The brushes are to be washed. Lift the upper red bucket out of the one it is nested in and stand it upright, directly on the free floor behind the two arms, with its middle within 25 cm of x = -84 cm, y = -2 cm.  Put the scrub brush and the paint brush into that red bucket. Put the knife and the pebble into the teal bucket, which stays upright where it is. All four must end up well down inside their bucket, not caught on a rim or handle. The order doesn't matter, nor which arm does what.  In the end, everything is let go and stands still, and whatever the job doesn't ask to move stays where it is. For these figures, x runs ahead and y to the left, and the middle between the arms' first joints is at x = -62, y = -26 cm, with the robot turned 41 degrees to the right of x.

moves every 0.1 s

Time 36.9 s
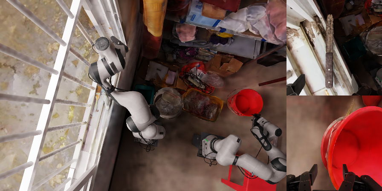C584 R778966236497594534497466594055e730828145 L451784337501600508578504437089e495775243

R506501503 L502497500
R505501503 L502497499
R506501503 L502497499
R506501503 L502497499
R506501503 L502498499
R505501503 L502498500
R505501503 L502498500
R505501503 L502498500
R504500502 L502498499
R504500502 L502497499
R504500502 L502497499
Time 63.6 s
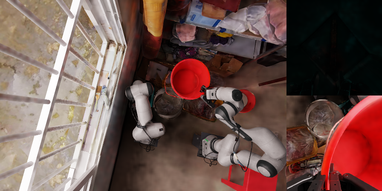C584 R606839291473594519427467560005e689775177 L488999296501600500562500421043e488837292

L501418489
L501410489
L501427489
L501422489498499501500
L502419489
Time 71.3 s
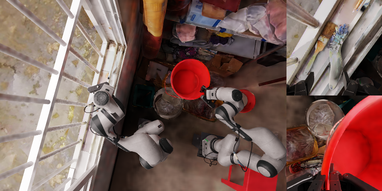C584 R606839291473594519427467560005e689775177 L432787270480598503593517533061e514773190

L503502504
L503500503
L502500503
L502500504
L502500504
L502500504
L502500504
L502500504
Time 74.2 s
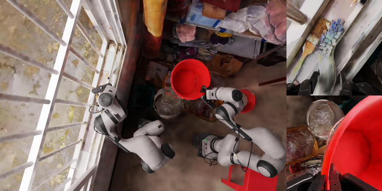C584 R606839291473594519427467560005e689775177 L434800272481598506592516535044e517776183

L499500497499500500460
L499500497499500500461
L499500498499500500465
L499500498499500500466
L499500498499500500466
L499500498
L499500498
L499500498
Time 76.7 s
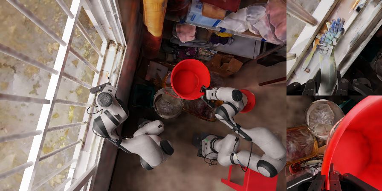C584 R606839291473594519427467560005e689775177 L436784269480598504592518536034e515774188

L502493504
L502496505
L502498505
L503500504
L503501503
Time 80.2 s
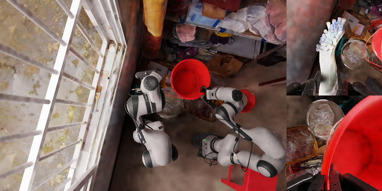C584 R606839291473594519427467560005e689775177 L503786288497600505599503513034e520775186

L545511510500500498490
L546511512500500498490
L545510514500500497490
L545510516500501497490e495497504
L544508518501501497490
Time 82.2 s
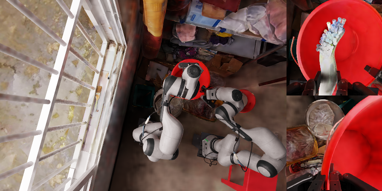C584 R606839291473594519427467560005e689775177 L569805303510599503599490493034e521772196

L522551512502497499490
L517553511502497499490
L514555509502496500490
L511556509502496500490
L507557508502496500490e498501494
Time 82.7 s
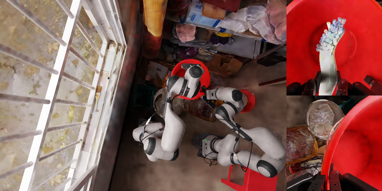C584 R606839291473594519427467560005e689775177 L577823306512599503599488491034e522773196

L505558507502496500490
L503558506502496500490
L502558506502495500490
L502559505502495500490
L501558505503495501490
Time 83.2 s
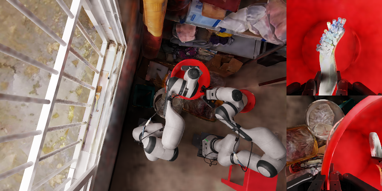C584 R606839291473594519427467560005e689775177 L581841308513599502599487491034e522772197

L501558505503496501490
L500558504503496501490
L500555504502496501490
L498543504502496501490
L497538504502496500490
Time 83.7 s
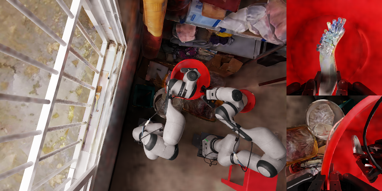C584 R606839291473594519427467560005e689775177 L583857308513599502599488491034e522772200

L497533504502496500490
L496531504503496501490
L496529503503496501490
L496526503503496501490
L495522503502496501490
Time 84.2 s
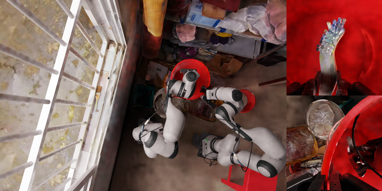C584 R606839291473594519427467560005e689775177 L584866309513599502599487491034e522771203

L494520503502496501490
L494519504503496501490
L493519504503496502490
L493518503503496502490
L492515503503496502490
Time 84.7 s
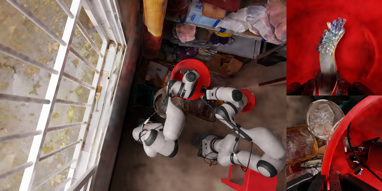C584 R606839291473594519427467560005e689775177 L585870309514599502599486492034e522771205

L491513504503496502490
L490511504503496502521
L490510504503496502521
L490510504503496502521
L490510503503496502515
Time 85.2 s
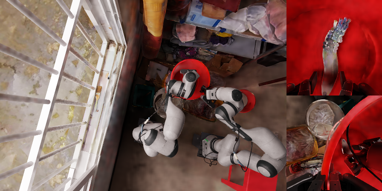C584 R606839291473594519427467560005e689775177 L586870309514599502599486492052e522771205

L490510503503496502506
L489510503503496502500
L489510503503496502500
L489510503503496502500
L490510503503497502500
L490509503503497502500
L490508502502497502500
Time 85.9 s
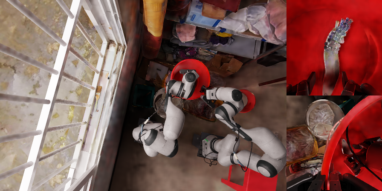C584 R606839291473594519427467560005e689775177 L585871309514599503599486492055e522771205

L491506501502497502500
L492505502502497502500
L492505502502498502500
L492505502502498502500
L492505502502498502500
L492505502502498502500
L492505502502498502500
L492505502502498502500
L492505501502498502500
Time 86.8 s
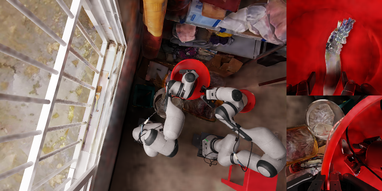C584 R606839291473594519427467560005e689775177 L584872310514599503599486494055e522771205

L494503501502499502500
L495501500
L496499500
L496498500
L496498500
L496498500
L496499500
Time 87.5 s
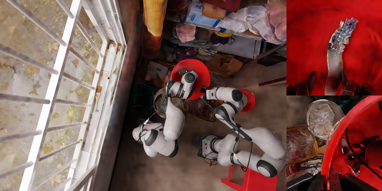C584 R606839291473594519427467560005e689775177 L584873310513599504599487494055e522771205

L497499500
L498500500
hold
hold
hold
hold
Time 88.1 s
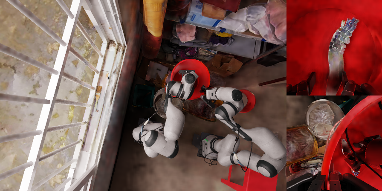C584 R606839291473594519427467560005e689775177 L583873310512599505599488494055e522771204

hold
hold
hold
L498482499
L496464498
L493440497
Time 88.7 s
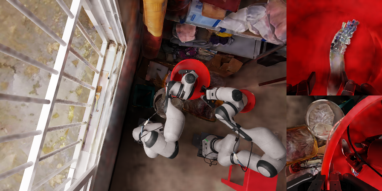C584 R606839291473594519427467560005e689775177 L582869310512599506599489495055e523772202

L492422495
L492413492
L492410491
L492412490498502499500
L491414490497503499500
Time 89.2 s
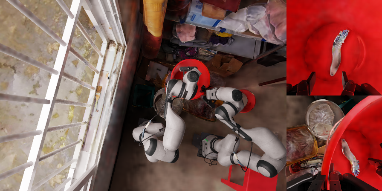C584 R606839291473594519427467560005e689775177 L578840309511599508599489497055e523773194

L487416490497503499500
L483417490496503500500
L474421489495503500500
L468423488495504501500
L460431487494504501500
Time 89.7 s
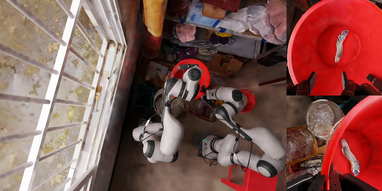C584 R606839291473594519427467560005e689775177 L570812305509599507600491497055e521773193

L454437486494505501500
L454450486494506501494
L455460487494506501494
L458468488493507501500
L457475487493507501500
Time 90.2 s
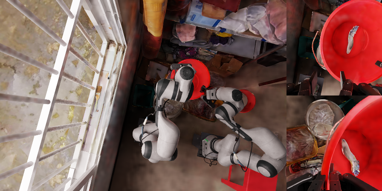C584 R606839291473594519427467560005e689775177 L553796299506600503600494496049e519773194

L456478487493507501500
L455481488494507501500
L454484487494507501495
L453487486494507501500
L453489485494506501500
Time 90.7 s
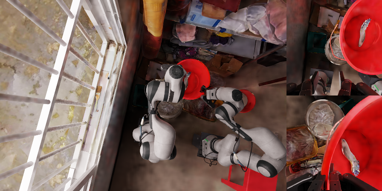C584 R606839291473594519427467560005e689775177 L538791296503600498600497494044e517772194

L452490484494506501500e488497504
L452491483494507501500e488498503
L453492482494507501500
L454492482494507501496
L455493482493507501500
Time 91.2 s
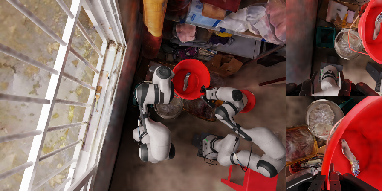C584 R606839291473594519427467560005e689775177 L517789290498600493600501493042e515772193

L455493482493508501500
L455493483493508501500
L455493483494507500500
L455493483494507500500
L454493483494507500495
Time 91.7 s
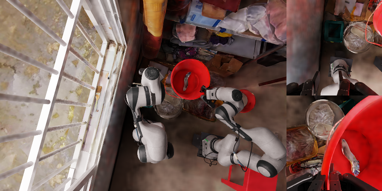C584 R606839291473594519427467560005e689775177 L499788285494599488599505490040e513772193

L454493483493507500495
L454493483493507500500
L454493483493507500500
L454493484493507500500
L454493485493507499500
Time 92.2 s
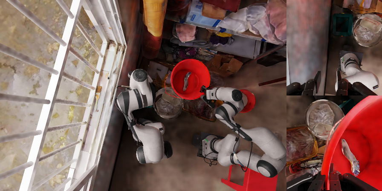C584 R606839291473594519427467560005e689775177 L483787279489598485599509487035e512772192

L454493486493506499495
L454494486492506499495
L454494487492506499500
L454494488492506499500
L454494488492506499500
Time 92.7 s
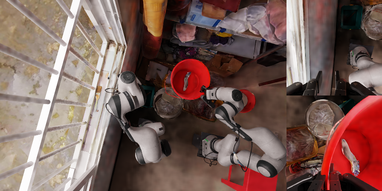C584 R606839291473594519427467560005e689775177 L464785273485597480598512484030e510772193

L454494488492506498500
L454494489493506498495
L453494489493506498495
L453494490493506499500
L451494493493506499500
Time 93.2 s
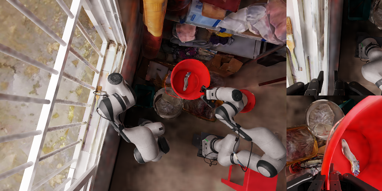C584 R606839291473594519427467560005e689775177 L447784266482595474597514481025e507771196

L450495496494506499500
L449495498494506499500
L449496503495505498500
L448497508496505497500
L449498513497505497500
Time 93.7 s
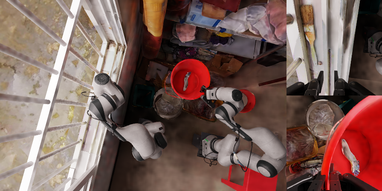C584 R606839291473594519427467560005e689775177 L429783264479594471597515478025e504770201

L462498512497504497500
L469505512497504497500
L475510512497504497500
L476513511497504497500
L480512509498504497500
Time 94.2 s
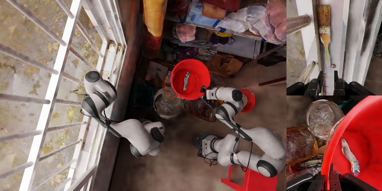C584 R606839291473594519427467560005e689775177 L419785266479593470596514478025e501769207

L486514507498504497500
L491515506498504497500
L495516505498504497500
L497517504498504497500
L498517503499504497500
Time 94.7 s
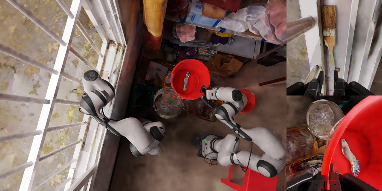C584 R606839291473594519427467560005e689775177 L416789268479593470596514478025e500769208

L498517502499503497500
L499516501499503497500
L500515501499503497500
L501512501500503497500
L502509501500503497500
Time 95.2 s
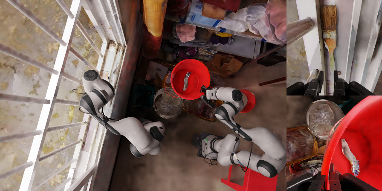C584 R606839291473594519427467560005e689775177 L415792268479593469596514477025e500769208

L502508501500503498500
L502507501500503498500
L502507501500502498500
L502507501500502497500
L502507502499502497500
L502507502499502497500
L502507502499502497500
L502507502499502497500
L502507502499502497500
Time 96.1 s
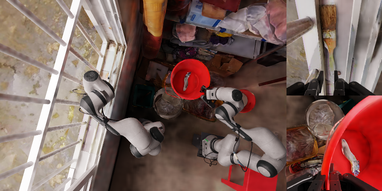C584 R606839291473594519427467560005e689775177 L415792268479593469596514477025e501769207

L501506502500502497500
L501505502500502498500
L501503503500502498500
L502501504501503498500
L501501504
L501500504
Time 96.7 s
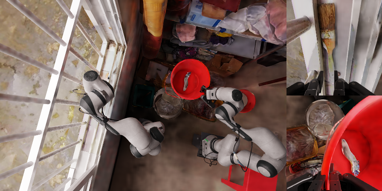C584 R606839291473594519427467560005e689775177 L415794267480593468596513476025e501769207

L501500504
L501500504
L501500504
L501500504
L502500504
L502500503
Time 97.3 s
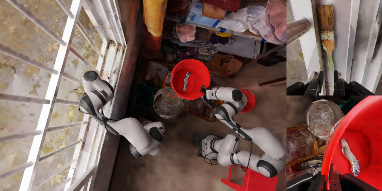C584 R606839291473594519427467560005e689775177 L415794268480593469596512475025e500769207

L501499502
hold
hold
hold
hold
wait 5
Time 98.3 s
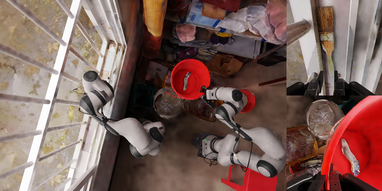C584 R606839291473594519427467560005e689775177 L415794268481593470596512474025e500769207

hold
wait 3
L500507500
L499514500
L499521500
L498527500
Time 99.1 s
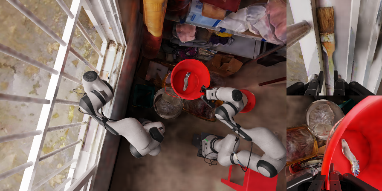C584 R606839291473594519427467560005e689775177 L415796269481593470596511474025e500769207

L500529499
L501529498
L503525497
L504521497
L503518497
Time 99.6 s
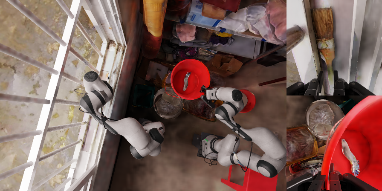C584 R606839291473594519427467560005e689775177 L414802269482593469596510473025e501769206

L502517497
L501514498500498502500
L501511498500498502500
L501509497500498502500
L501507497500498502500
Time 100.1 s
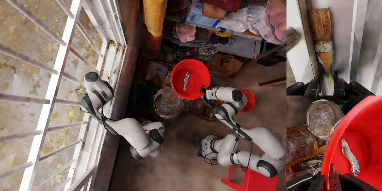C584 R606839291473594519427467560005e689775177 L414805269482593469596510473025e501770204

L501506497500498502475
L501506497500498502475
L501506497500498502478
L501506497500498502486
L501506497500498502487
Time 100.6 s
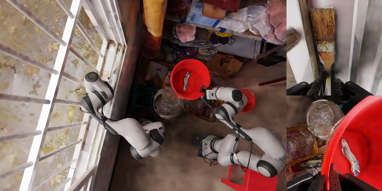C584 R606839291473594519427467560005e689775177 L414805269482594470596510473014e501770204

L501506497500498502487
L501506497
L501506497
L500506497
L500506497
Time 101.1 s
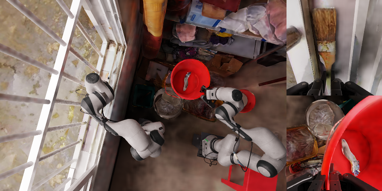C584 R606839291473594519427467560005e689775177 L415805269481594471596512475013e501770203

L501492497
L501478497
L504458496
L507438496
L506436497
L504442499
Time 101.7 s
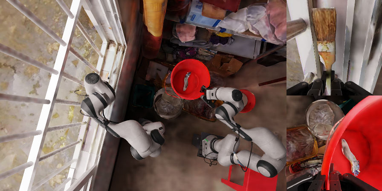C584 R606839291473594519427467560005e689775177 L417793267480594472596513476013e501770204

L501461501497501499490
L498476503496501499490
L497485503496501499490
L498489502496501499490
L498489501496501499490
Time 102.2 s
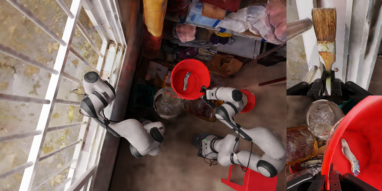C584 R606839291473594519427467560005e689775177 L417788268480594472596514476013e501769207

L499488500496501499490
L499488499497501499490
L499488499497501499490
L499488499497501499490
L499488499497501499490
L499488499497501499490
L499488499497501499490
L499488499497501499490
L498489500497501499490
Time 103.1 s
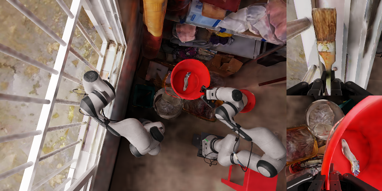C584 R606839291473594519427467560005e689775177 L418787268481594470596512475013e500769208

L497490501
L496492500
L497493499
L497494498
L497494497
